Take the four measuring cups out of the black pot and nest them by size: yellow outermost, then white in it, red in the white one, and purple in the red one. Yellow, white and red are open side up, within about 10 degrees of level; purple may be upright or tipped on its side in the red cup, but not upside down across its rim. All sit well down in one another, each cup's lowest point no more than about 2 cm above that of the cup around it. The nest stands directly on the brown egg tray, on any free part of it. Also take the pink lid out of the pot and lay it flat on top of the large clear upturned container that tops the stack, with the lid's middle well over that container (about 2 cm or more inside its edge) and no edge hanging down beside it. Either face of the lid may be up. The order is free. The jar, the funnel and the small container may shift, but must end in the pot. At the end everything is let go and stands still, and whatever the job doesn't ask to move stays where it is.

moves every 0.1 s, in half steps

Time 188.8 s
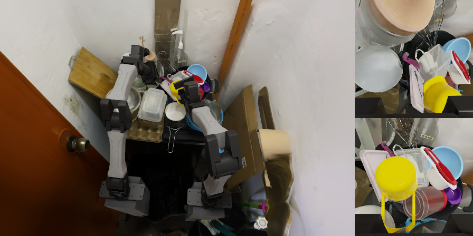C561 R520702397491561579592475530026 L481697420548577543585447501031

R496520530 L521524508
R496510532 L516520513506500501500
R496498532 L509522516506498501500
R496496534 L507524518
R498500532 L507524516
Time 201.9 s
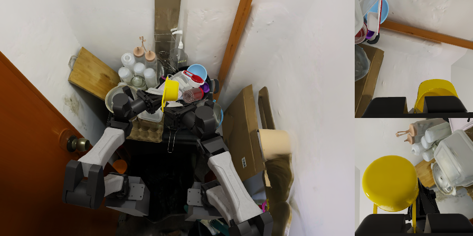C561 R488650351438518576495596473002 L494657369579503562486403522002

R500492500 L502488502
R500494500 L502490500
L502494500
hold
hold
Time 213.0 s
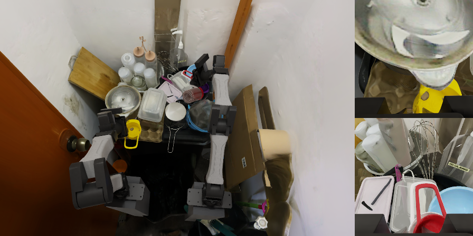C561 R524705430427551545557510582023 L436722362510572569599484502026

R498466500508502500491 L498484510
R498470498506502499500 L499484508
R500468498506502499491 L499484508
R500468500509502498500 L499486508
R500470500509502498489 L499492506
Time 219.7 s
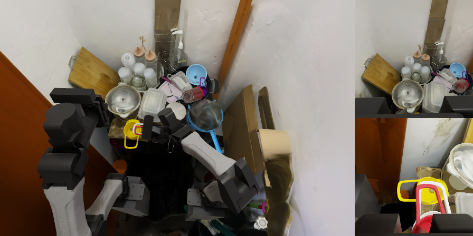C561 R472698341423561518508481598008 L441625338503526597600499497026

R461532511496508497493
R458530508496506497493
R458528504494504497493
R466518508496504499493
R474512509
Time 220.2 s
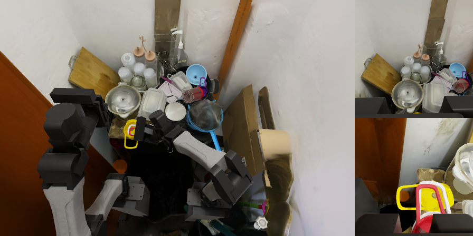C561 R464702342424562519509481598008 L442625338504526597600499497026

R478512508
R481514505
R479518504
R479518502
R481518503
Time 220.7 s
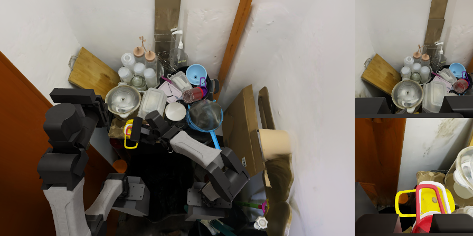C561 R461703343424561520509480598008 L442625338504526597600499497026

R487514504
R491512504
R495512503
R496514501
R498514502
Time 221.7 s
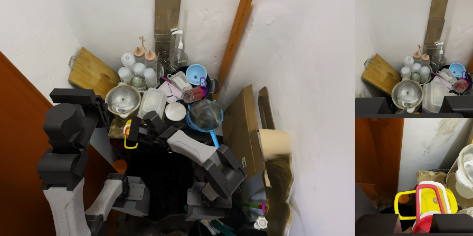C561 R459705343424562520511482598008 L442625338504526597600499497026

hold
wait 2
R489504502
R478504508502500500493
R452508519
R434508528505500505493
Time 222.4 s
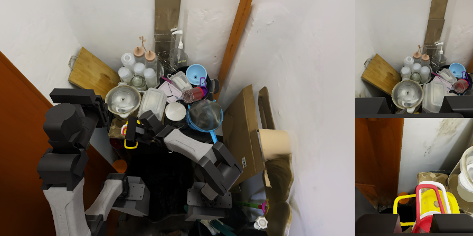C561 R456706344425563519510482598008 L442625338504526597600499497026

R446504527505500505493
R452504528505502505493
R456502528505502505493
R456502528505502505493
R465510524505502505493
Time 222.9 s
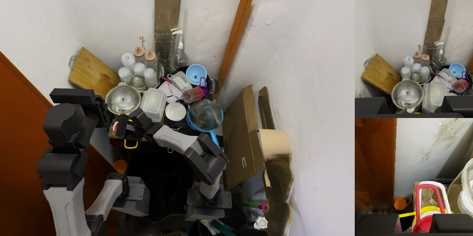C561 R445709349424561520510480598008 L442625338504526597600499497026

R478514522
R483516523
R488508518
R493506513
R496506511
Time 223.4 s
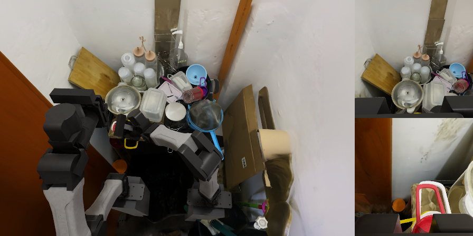C561 R442712351423561521510480597008 L442625338504526597600499497026

R496512511
R497518507
R501520506
R501520504
R504516503
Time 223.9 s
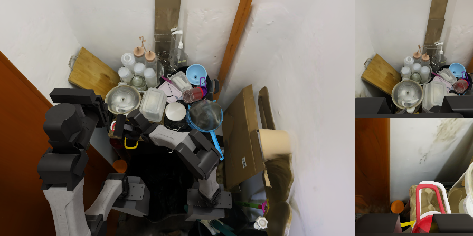C561 R440713353422559521511479597008 L442625338504526597600499497026

R506516501
R508516500498500498514
R509516498498500498513
R511516498498500498512
R511516496
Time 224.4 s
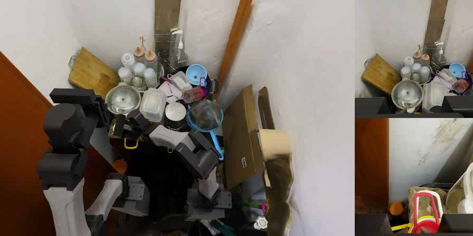C561 R440713353422558522511478597019 L442625338504526597600499497026

R511518496
R509512498
R504506499
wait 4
R501492496
R503482494
R512460488498502500500
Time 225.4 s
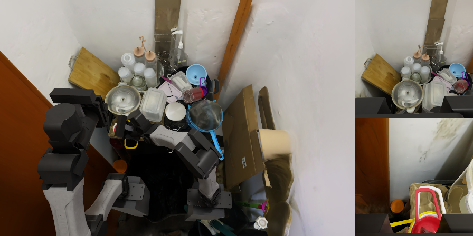C561 R441715353423560522511479597019 L442625338504526597600499497026

R523438484498504498500
R548410474500514498500
R569392470502524498500
R584404473503530496500
R594434477498532491500
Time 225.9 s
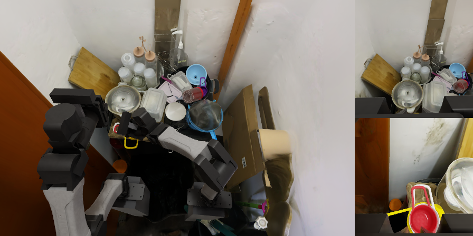C561 R451699349425559529519477595019 L442625338504526597600499497026

R597464480494532487500
R578488486492526486500
R581488493492524488500
R584482499494524491500
R598472500495526493500
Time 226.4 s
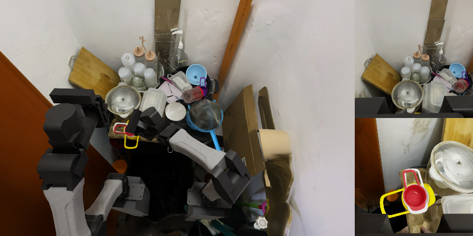C561 R465695348433564538531478592019 L442625338504526597600499497026

R578472498497520495500
R576472496499518496500
R580476497497518493500
R594476497496522491500
R576478496497516493500
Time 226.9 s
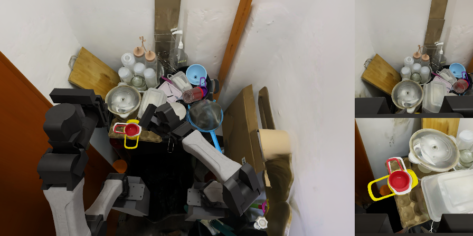C561 R479690350439565545542478588019 L442625338504525597600499497026

R574476496497514493500
R578474496499514494500
R590468498499518494500
R568466494501512494500
R564466496501510496500
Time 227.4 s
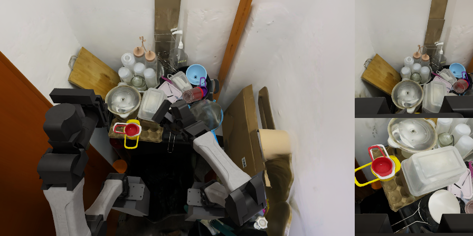C561 R495687352449568552553477582019 L442625338504525597600499497026

R567462500501512496500
R582456505501516496500
R561456501505510497500
R553464512505510497500
R554474524503512496500
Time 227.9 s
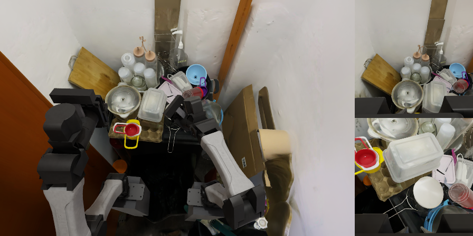C561 R509684355456570557561476576019 L442625338504525597600499497026

R561476534501514496500
R560484552501516494500
R548492560501516494500
R544498567503516494500
R531490553505512497500
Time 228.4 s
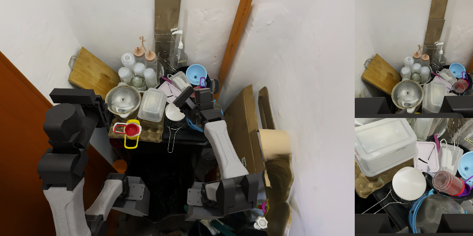C561 R519686364465573559568477569019 L442625338504525597600499497026

R533482563509514496500
R537476574513516494500
R546480590513520494500
R540482570511518494500
R540482570511518494500
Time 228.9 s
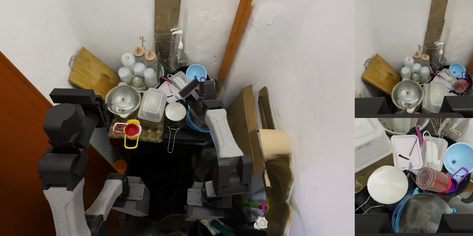C561 R527690376474575561575475562019 L442625338504525597600499497026

R539480574511520494500
R547482588511522494500
R539482572511520494500
R540484570511520494500
R541484573509522494500
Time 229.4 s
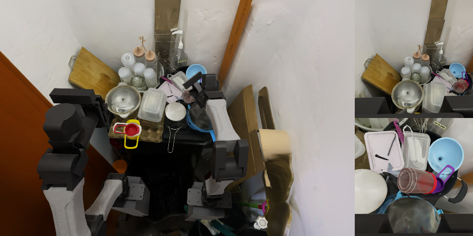C561 R534692387482576563579472555019 L442625338504525597600499497026

R549486588511526494500
R542484571511522496500
R539494566509522496500
R536498570507522495500
R534500578509522496500
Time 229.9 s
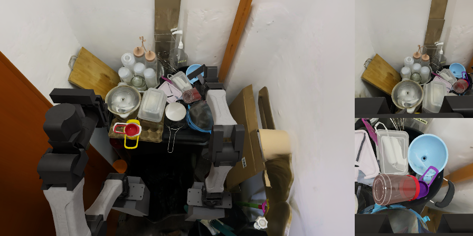C561 R541696402493575565584469545019 L442625338504525597600499497026

R530516577509522496500
R524524568507520495500
R519520563509518496500
R514514556509514498500
R509504549511512498500
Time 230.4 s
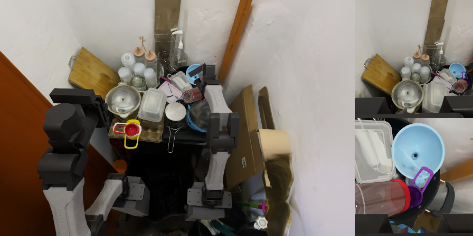C561 R545706412500577564586468539019 L442625338504525597600499497026

R508496546513512498500
R506492542513510498500
R503492537511510498500
R502488531509508498500
R501488529508506500500
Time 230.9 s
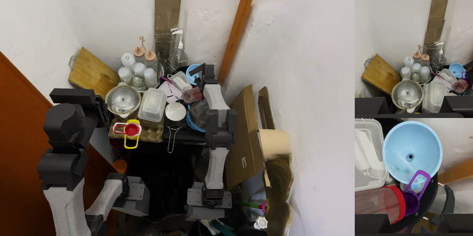C561 R546709416503576565587466535019 L442625338504525597600499497026

R501490529508506500500
R501492529508506500500
R499492528508506500500
R500488522508506500500
R498482520508506500500
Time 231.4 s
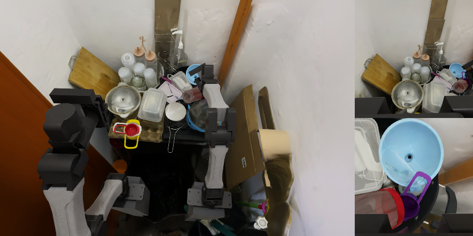C561 R546711418504576565588466534019 L442625338504525597600499497026

R499478518508504500500
R497478518508504500500
R497480518508504500500
R497480516508504500500
R499484514506504499500
